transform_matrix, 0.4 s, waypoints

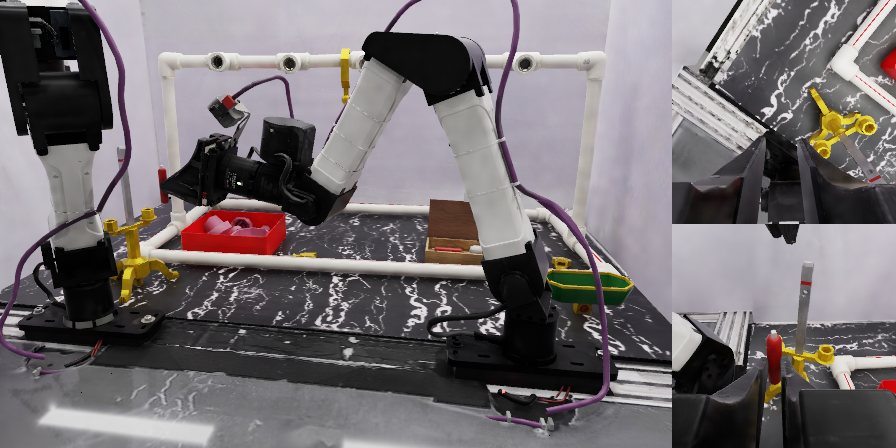R 116 222 203, 6 98 18, 100 -6 0, 12. L 139 426 260, 44 35 -83, 61 -79 -1, 29. Camera -589 -155 383, 94 15 -31, 16 -99 0
right matrix: -0.014 0.998 0.061 0.116 -0.181 -0.063 0.981 0.222 0.983 0.003 0.182 0.203; gripper: 0.012
left matrix: 0.655 0.615 0.439 0.139 0.503 -0.789 0.354 0.426 0.564 -0.011 -0.826 0.260; gripper: 0.029

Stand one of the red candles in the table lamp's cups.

right matrix: -0.010 0.999 0.051 0.116 -0.158 -0.052 0.986 0.299 0.987 0.002 0.158 0.198; gripper: 0.000
left matrix: 0.656 0.614 0.440 0.139 0.501 -0.790 0.354 0.426 0.564 -0.012 -0.825 0.260; gripper: 0.030
